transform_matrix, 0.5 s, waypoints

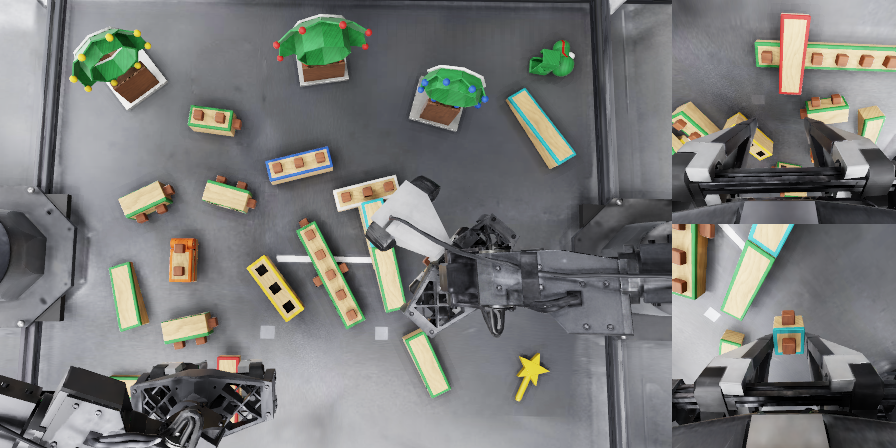R -10 -158 87, 0 -2 -100, 76 -65 1, 31. L -140 122 100, 14 -2 -99, -5 100 -3, 52. Camera -7 -11 712, 9 -1 -100, 2 -100 1
right matrix: 0.652 0.758 0.000 -0.010 0.758 -0.652 -0.017 -0.158 -0.013 0.012 -1.000 0.087; gripper: 0.031
left matrix: -0.988 -0.054 0.144 -0.140 -0.058 0.998 -0.019 0.122 -0.143 -0.027 -0.989 0.100; gripper: 0.052

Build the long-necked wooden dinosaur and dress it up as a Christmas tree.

right matrix: 0.851 0.525 -0.002 0.028 0.525 -0.851 0.004 -0.003 0.000 -0.004 -1.000 0.107; gripper: 0.000
left matrix: -0.817 -0.177 0.549 -0.085 -0.235 0.971 -0.038 0.081 -0.527 -0.160 -0.835 0.118
